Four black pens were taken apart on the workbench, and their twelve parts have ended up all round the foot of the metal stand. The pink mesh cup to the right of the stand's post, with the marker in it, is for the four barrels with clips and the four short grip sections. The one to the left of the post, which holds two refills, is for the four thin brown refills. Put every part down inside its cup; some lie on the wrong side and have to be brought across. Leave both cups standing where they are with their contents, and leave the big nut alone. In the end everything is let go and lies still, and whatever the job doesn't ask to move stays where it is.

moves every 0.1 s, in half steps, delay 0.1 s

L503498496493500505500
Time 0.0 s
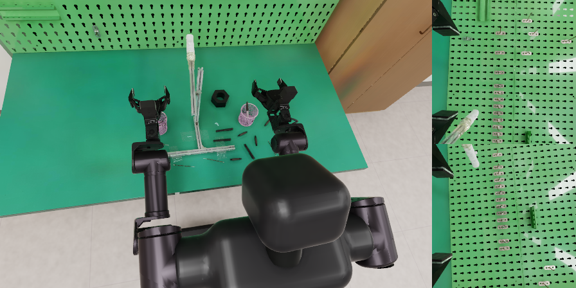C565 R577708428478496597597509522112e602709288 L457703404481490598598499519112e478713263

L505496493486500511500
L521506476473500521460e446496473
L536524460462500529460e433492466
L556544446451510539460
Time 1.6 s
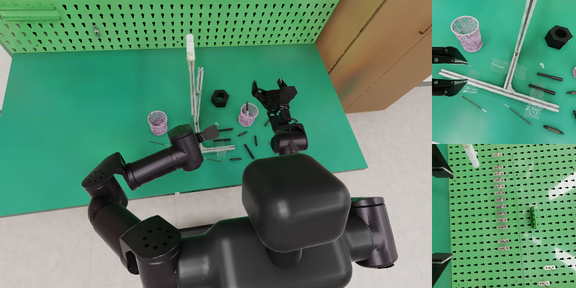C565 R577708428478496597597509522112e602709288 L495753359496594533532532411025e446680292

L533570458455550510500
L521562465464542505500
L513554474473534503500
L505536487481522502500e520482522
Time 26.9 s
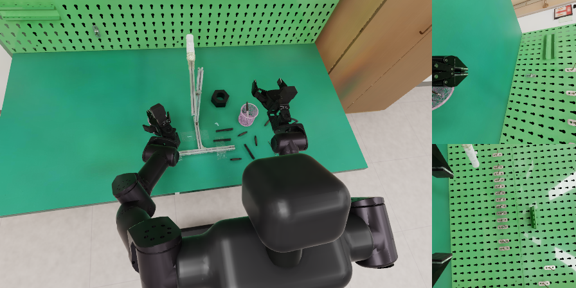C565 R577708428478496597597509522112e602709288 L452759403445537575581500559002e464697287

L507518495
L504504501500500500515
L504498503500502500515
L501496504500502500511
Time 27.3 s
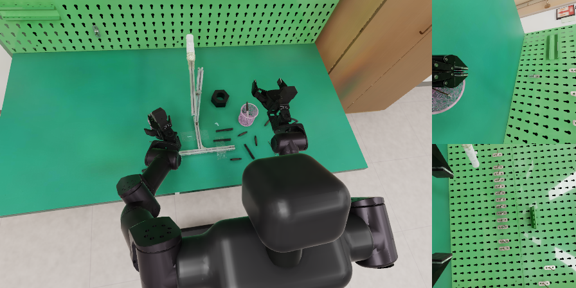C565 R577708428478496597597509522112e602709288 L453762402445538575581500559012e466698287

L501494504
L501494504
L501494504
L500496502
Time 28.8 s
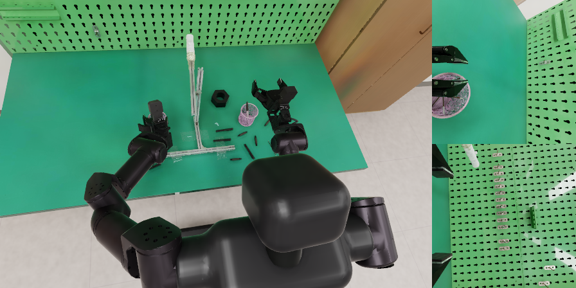C565 R577708428478496597597509522112e602709288 L450755392462561570592521532027e442686281

L488508408449562508500
L484518403452566507500
L486522406454568505500
L486528406459568502500
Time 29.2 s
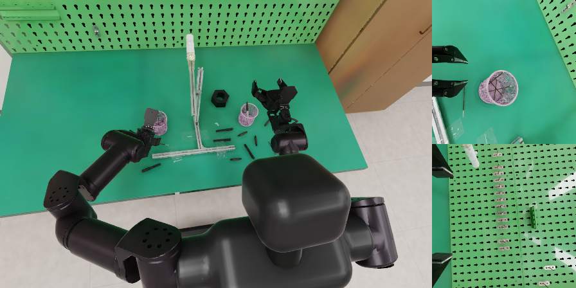C565 R577708428478496597597509522112e602709288 L449759374488581557595527482027e428673275

L492532407464570497500
L490542406469570494500e480480469
L494546407471570492500e485492473
L495548420478556489500
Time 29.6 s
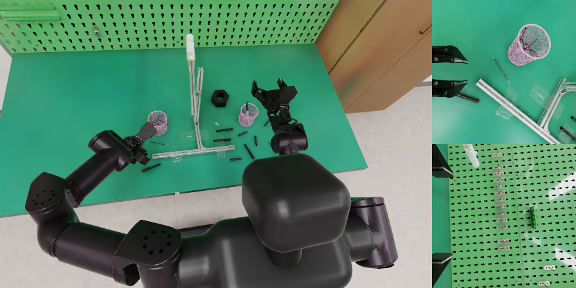C565 R577708428478496597597509522112e602709288 L449767352519594530565511425027e423666270

L494546436483544491500
L493536464489530494500
L498528481493518495500
L503512494498508498500
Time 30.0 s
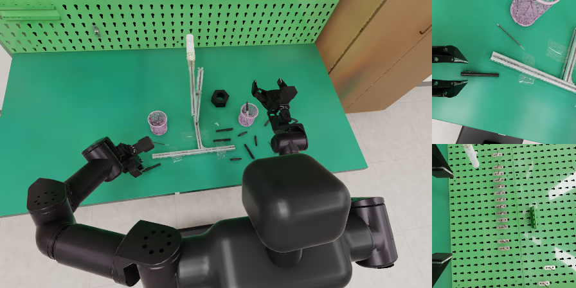C565 R577708428478496597597509522112e602709288 L448774344530594516545501411027e423667269

L501506496
hold
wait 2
L502516500
L502530500498502500500
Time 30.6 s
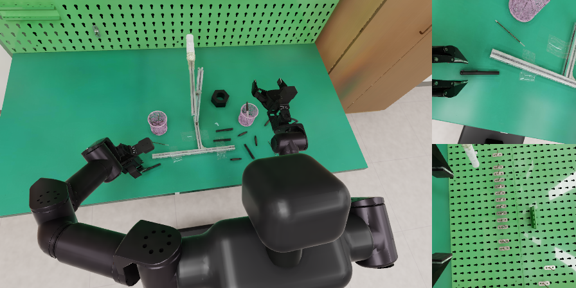C565 R577708428478496597597509522112e602709288 L448776344530594516545501411027e424669270

L506544499
L506552499
L506548499
L504540499
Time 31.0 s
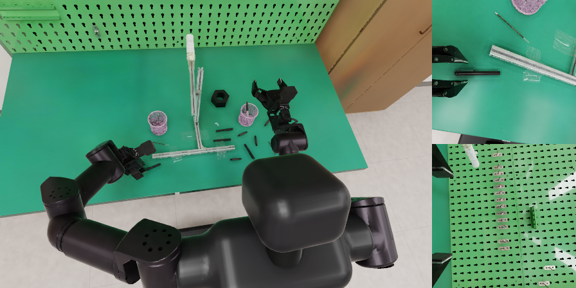C565 R577708428478496597597509522112e602709288 L449785344530594515544500410027e427673273

L504526501
L504516499
L502506500500502498472
L500502500500502498472
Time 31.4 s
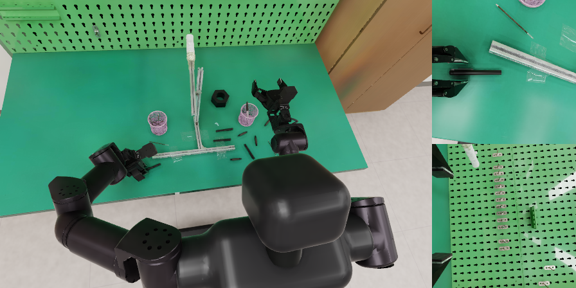C565 R577708428478496597597509522112e602709288 L450788344531594515543500410017e429675275

L498502500500500500483
L500500500500500500488
L502500498500500500488
L500502498500500500488
L500500500
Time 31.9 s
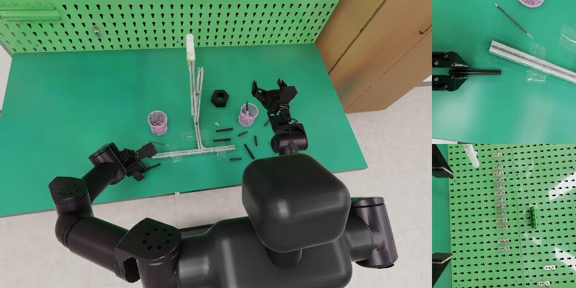C565 R577708428478496597597509522112e602709288 L449788344531594515543500410012e429675274

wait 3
L500488500
L502476500500498500490
L530466504500490500490
L558462505500482502490
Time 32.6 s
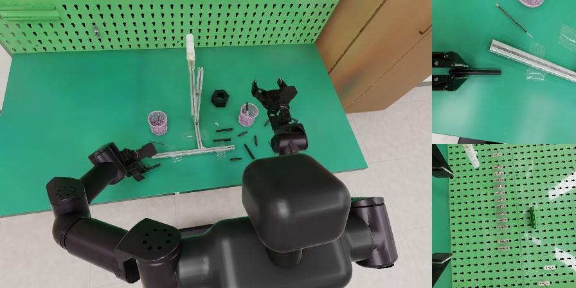C565 R577708428478496597597509522112e602709288 L450786343530594514546499411012e428674274

L603466506502476500490
L625472506502472500490
L645480500500472498490
L648484503500470498490
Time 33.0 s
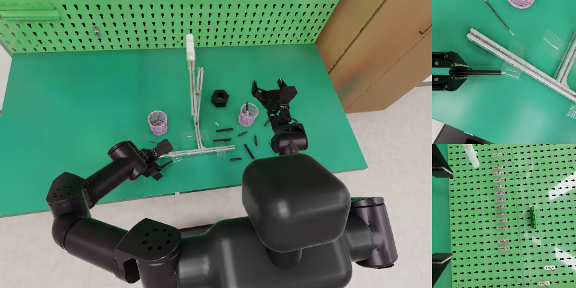C565 R577708428478496597597509522112e602709288 L473781343523595521566501425012e431677275

L647492500501468496490
L647496500503468496490e567578509
L635502498501470496490e577582503
L633504496501470494490
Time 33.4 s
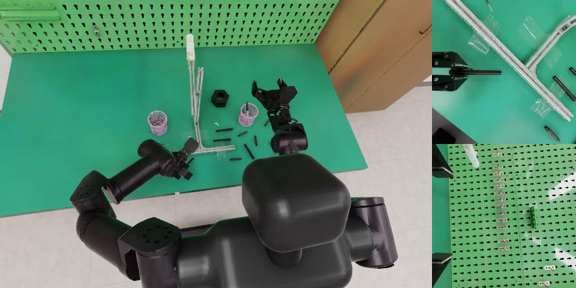C565 R577708428478496597597509522112e602709288 L501780344518595527582501442012e442688279

L611508497501472496490
L603512496499478496490
L584514500501480496490
L574514498501482496490
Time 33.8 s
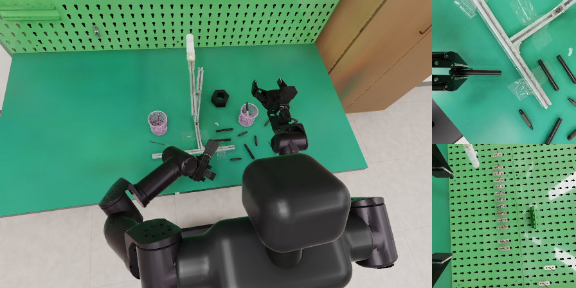C565 R577708428478496597597509522112e602709288 L521783343514594530590501457012e456699279

L547522497500486498490
L531526500500490498490
L510522502500494500490
L504516499
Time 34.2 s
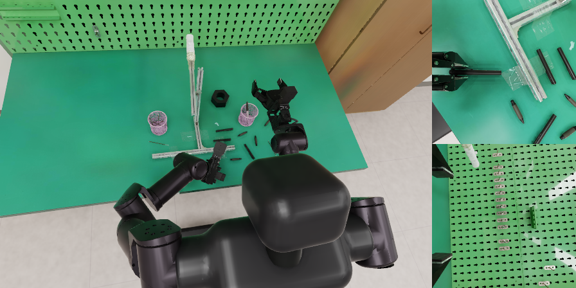C565 R577708428478496597597509522112e602709288 L528787343512594531593500464012e464704278

L500508502502498500516
L500502502502500500516
L502498500500500500513
L502498502
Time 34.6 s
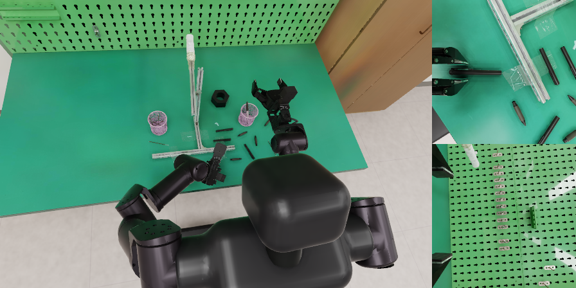C565 R577708428478496597597509522112e602709288 L528789343512594532594500465026e464704278

L499498504
L499498504
L499498504
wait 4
L500486500
L500474500
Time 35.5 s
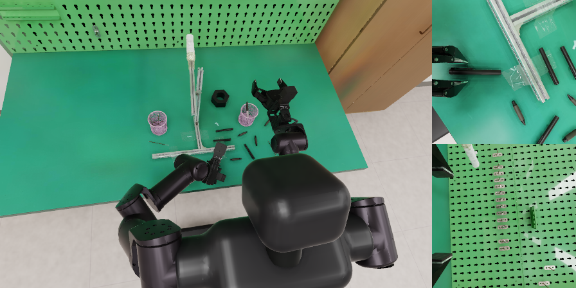C565 R577708428478496597597509522112e602709288 L528788343512594532594500465027e464704278

L486464509498484500500
L469458520496468501500
L442462535496452501500
L426466547496442501500
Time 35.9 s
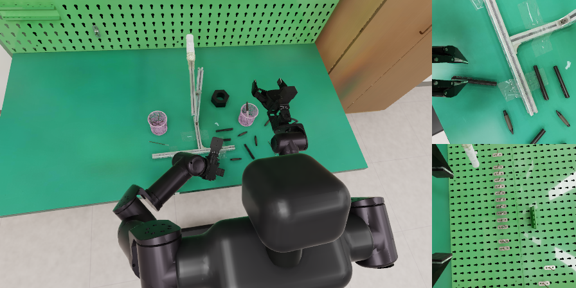C565 R577708428478496597597509522112e602709288 L521779347504595531599501486027e464704276

L412474552497434504500
L412478554499430504500
L412484552502430502500
L410486554503432505500
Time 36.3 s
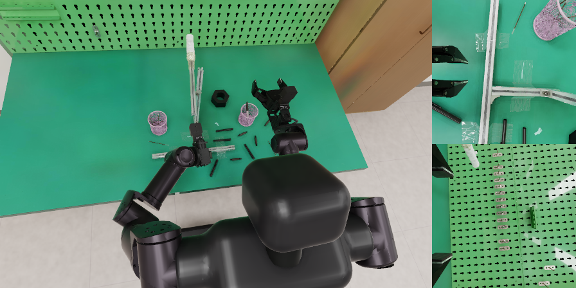C565 R577708428478496597597509522112e602709288 L504775357487595529596504529027e465706275

L410490552505432505500
L412492554509432506500
L412496554511436506500
L416498553513440507500
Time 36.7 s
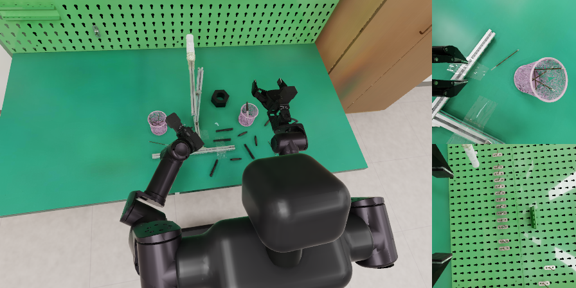C565 R577708428478496597597509522112e602709288 L482773370467592522565504576027e471706279

L433504542511450506500
L451510533509462506500
L471512521506474503500
L486512509504484501500e504486521
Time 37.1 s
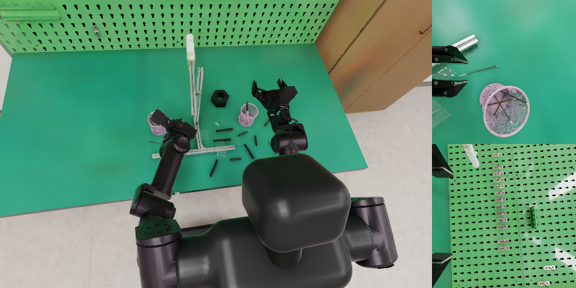C565 R577708428478496597597509522112e602709288 L471774377458589518541501591027e476704284

L495508503502494500500e496492511
L496502501
hold
hold
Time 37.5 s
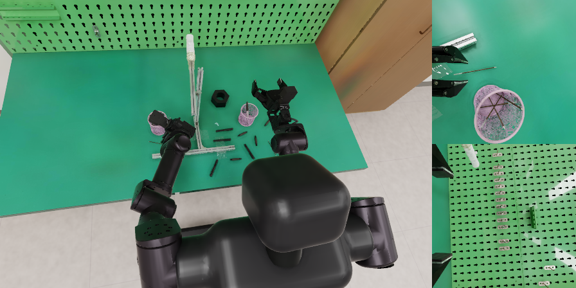C565 R577708428478496597597509522112e602709288 L470775378457589517537500593027e477702287

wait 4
L500510502
L499522504
L497538506500498500500
L495548507
L495544505
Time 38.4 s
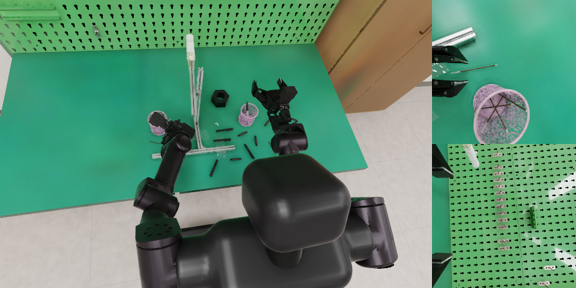C565 R577708428478496597597509522112e602709288 L469782379457589518537499593027e480701290

L493534503
L495520503
L496512501
L500508502
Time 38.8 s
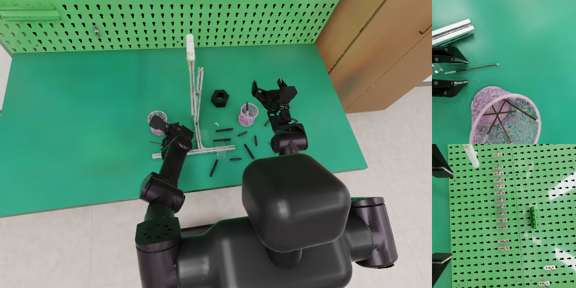C565 R577708428478496597597509522112e602709288 L468788379457589517536500593027e483698293

L500508500
L500504500500498502473e498490510
L500504498500498500472e495494507
L498502498500504502482
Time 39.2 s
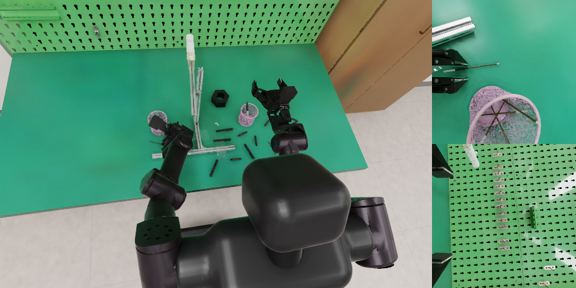C565 R577708428478496597597509522112e602709288 L468788380456588517535499593002e484696295

L499504496
L499504496
L501504496
L501504496
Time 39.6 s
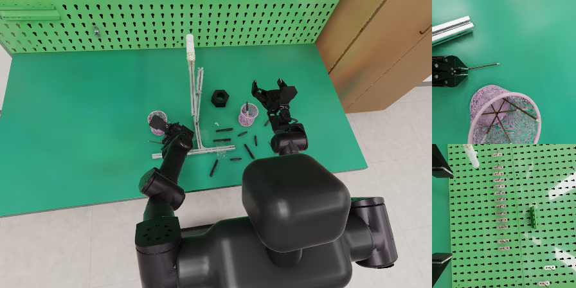C565 R577708428478496597597509522112e602709288 L468788380456588517536500593002e483696295

L501504496
L501504496
L501502496
L501502496
L501504496
L501502496
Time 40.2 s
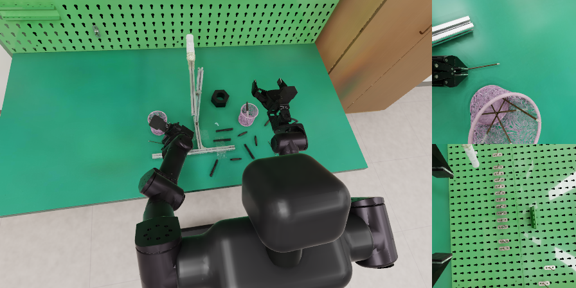C565 R577708428478496597597509522112e602709288 L468788380456588517536499593002e483696295

hold
L501502496
hold
hold
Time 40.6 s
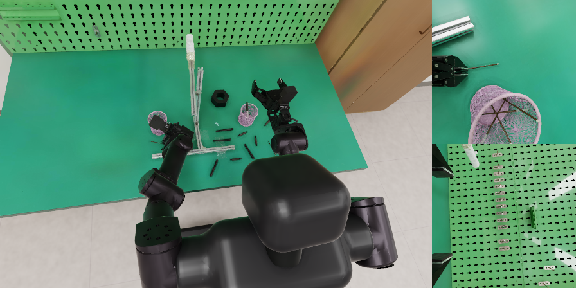C565 R577708428478496597597509522112e602709288 L468788380456588517536499593002e482697294

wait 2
L500490498
L500476498
L498444508512492492499
L501416516521486486499
L499396524529476475499
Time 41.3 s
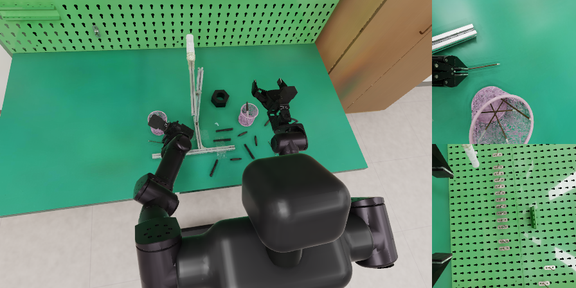C565 R577708428478496597597509522112e602709288 L468779379460590519531494595002e476700289

L504382531535470466499
L502380543536464460499e468504477
L501384549535462456499e481498494
L500390561534460454499
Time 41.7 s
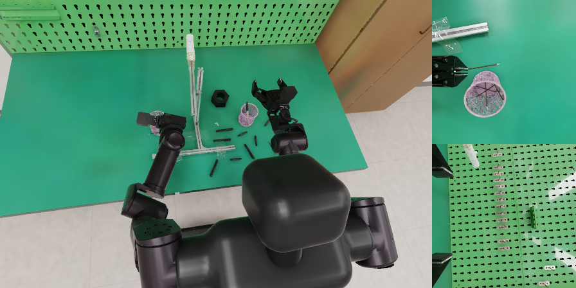C565 R577708428478496597597509522112e602709288 L470760385477593530505470595002e471703283

L501396567531458447499
L505408576526456442499
L501412586522454439499e515462556
L500436584516458440499e508452563
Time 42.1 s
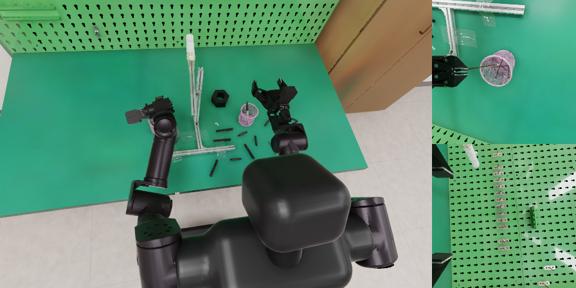C565 R577708428478496597597509522112e602709288 L473742399508589546456462581002e474699289

L490452582510464447499
L489486557505472454499
L487508536504476460499
L485518513501484474499
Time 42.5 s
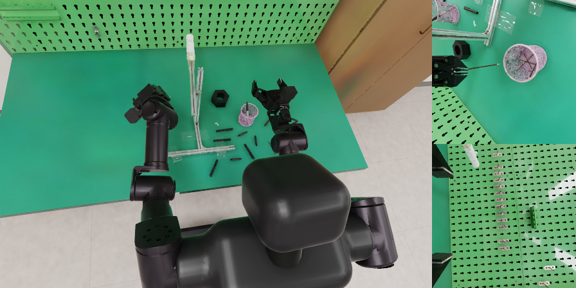C565 R577708428478496597597509522112e602709288 L472740411527581553429479568002e475692298

L489512502501490486499e478494500
L493500503501496494499e478498496
L487496502
L497490506
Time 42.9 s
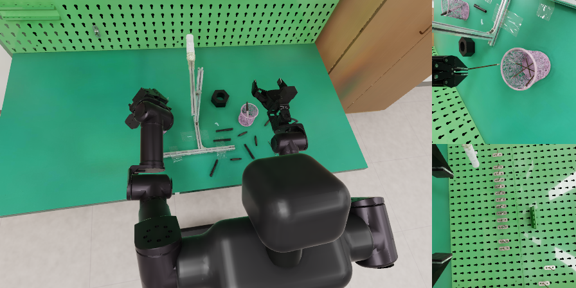C565 R577708428478496597597509522112e602709288 L471743410530579553425485565002e474691298

L497490506
L497490506
L497490506
L497492504
L498494502
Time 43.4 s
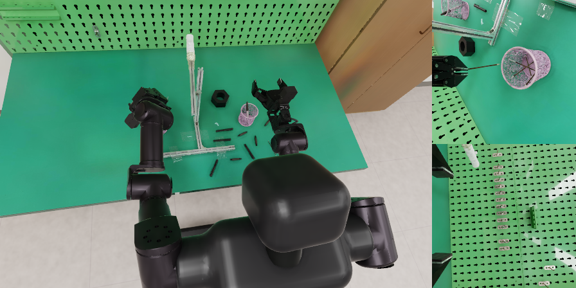C565 R577708428478496597597509522112e602709288 L471742411530579553426484565002e474691299

hold
hold
hold
L497512495
L496524491
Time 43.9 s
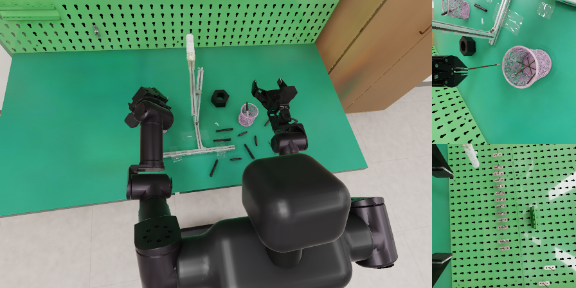C565 R577708428478496597597509522112e602709288 L470742411530579554426483565002e473692298

L490554480
L483576470
L481584464e477520471
L482576466e476516475
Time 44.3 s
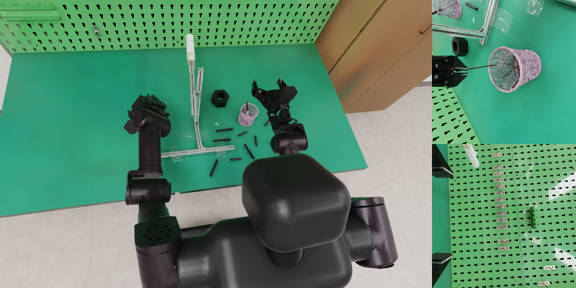C565 R577708428478496597597509522112e602709288 L468752407530578555425483565002e472694295

L483562472
L492552478
L495534485
L496522489
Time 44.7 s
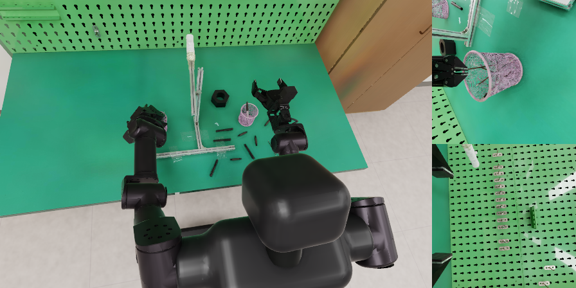C565 R577708428478496597597509522112e602709288 L465764402530579554426484565002e469696292

L497510495500498500515
L500504498500498500515e485498495
L500502498500500500512e485498495
L496502497
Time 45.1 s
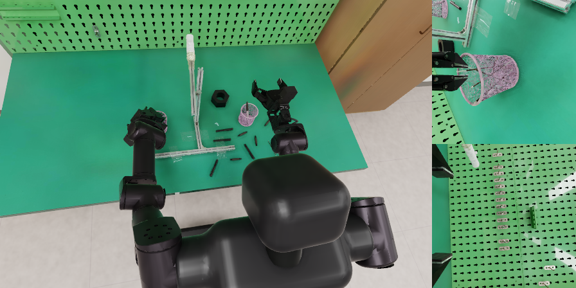C565 R577708428478496597597509522112e602709288 L465765402530579554425484564014e468696292

hold
hold
hold
hold
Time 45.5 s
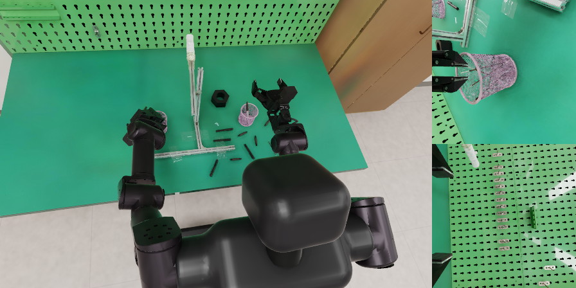C565 R577708428478496597597509522112e602709288 L465765402529579554425484565016e468696292

hold
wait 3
R504500493496500497500 L501488504
R509498483491500496500 L505476507
R524520460485498493460e559506469 L504454511
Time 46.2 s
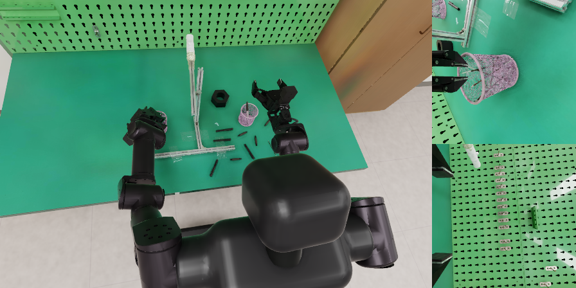C565 R577708427477500597597509523112e606710285 L466763402529579554425484565016e467696291

R538542442480498490460e582506455 L504442513
R548576422473496482460 L482442490502500500514
R548588410471494484460 L460450466502500500514
R553600406466494485460e582492435 L427462435500498500509e439520435
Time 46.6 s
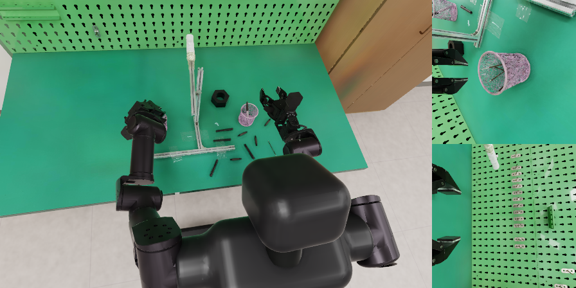C565 R585721413476519595597505524060e618710276 L463751401530579554426483565027e463697287

R555602409464492485465e583484443 L418464421e433518424
R556602411467490481480 L421468427
R552602410467492483492 L442468442
R552606410466492485500 L466472465
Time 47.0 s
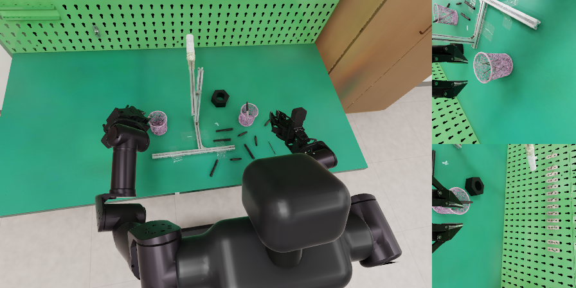C565 R596742395474545585596501528025e631707266 L449744387530578554426484565029e454699276

R550604414466490485500 L481476482
R551604418468490486500 L495488493
R548604422470490488500 L496498497
R539594436473492491500
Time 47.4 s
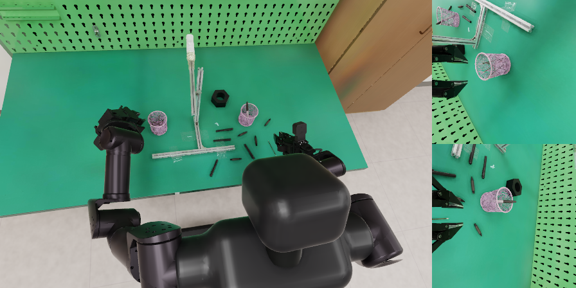C565 R605762378473565571594499535024e639704260 L447740385530578554426483565029e451699273

R528580450477494491500
R516552472485496493500
R508534489491496496500
R502514500
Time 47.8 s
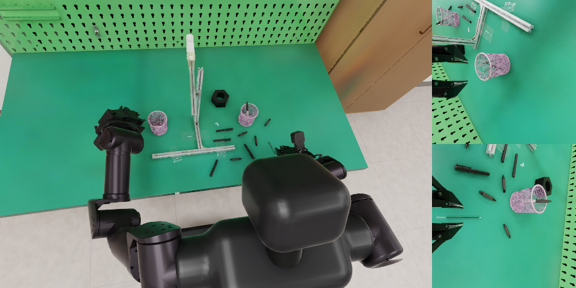C565 R609774372474574562592500539024e641703260 L446741385530579554425483565029e451699273

R502504500
hold
hold
R502510498
R505520497
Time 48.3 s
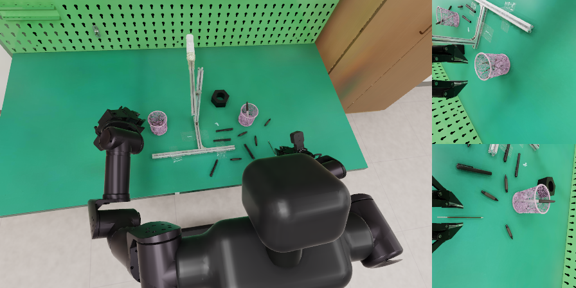C565 R609775372474574562592500539024e641703261 L446741385530579554425483564029e451699273

R507540497
R504550499
R500548502
R497538506
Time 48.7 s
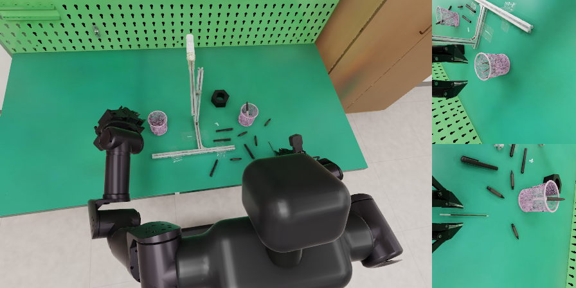C565 R611784372474574562592499539024e640704262 L446741385530579554425484564029e451699273

R495524507
R495514505
R497508504
R498508502
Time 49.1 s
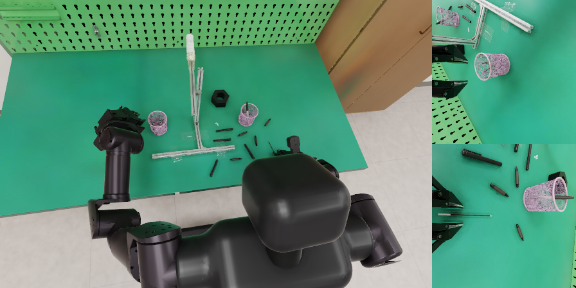C565 R610787373474574562592500539024e638705264 L446741385530579554425484564029e451699273

R498506500
R496506497
R497506495
R499506496
R499506496
R497506495
R499506494
R499506494
R499506496
R499506496
R499506494
R499506494
R499506494
R499504494498502500476
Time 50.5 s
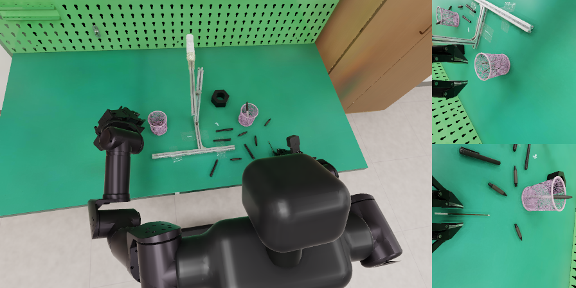C565 R610787374474574562592499539024e637705265 L446741385530579554425484564029e451699273

R499502494498502500476
R497502493498500500487
R501498496
R503496496
